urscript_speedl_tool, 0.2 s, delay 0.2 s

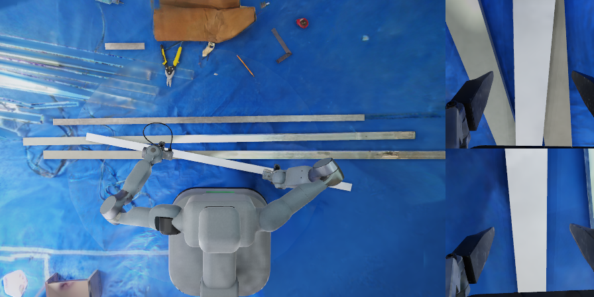R 319 2337 -255, 0 100 1, 19 -1 98, 75. L -345 2326 -124, 0 100 0, -18 0 -98, 75. Camera 2408, 1 100 -5, 100 -1 0

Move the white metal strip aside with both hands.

speedl(in_tool([-0.002, -0.001, 0.018, 0.00, 0.00, 0.00]), a=5) # right
rq_move(65) # right
speedl(in_tool([0.000, -0.001, 0.016, 0.00, 0.00, 0.00]), a=5) # left
rq_move(64) # left
